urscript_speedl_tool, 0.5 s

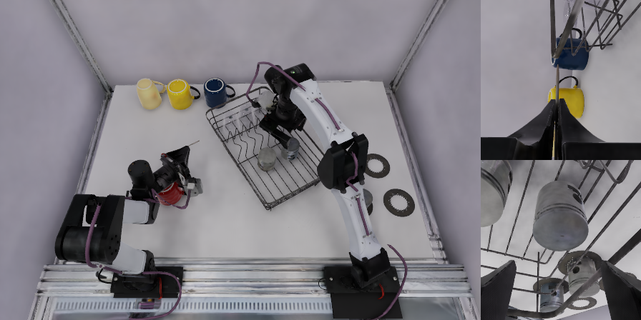R 135 819 565, -3 100 7, 60 -3 80, 76. L -190 814 515, 70 12 71, 8 97 -24, 2. Camera 954, -3 86 51, 100 3 0

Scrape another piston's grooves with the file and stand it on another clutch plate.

speedl(in_tool([0.000, 0.000, 0.000, 0.00, 0.00, 0.00]), a=5) # right
rq_move(30) # right
speedl(in_tool([0.002, -0.003, 0.010, -0.01, 0.07, 0.13]), a=5) # left
rq_move(255) # left
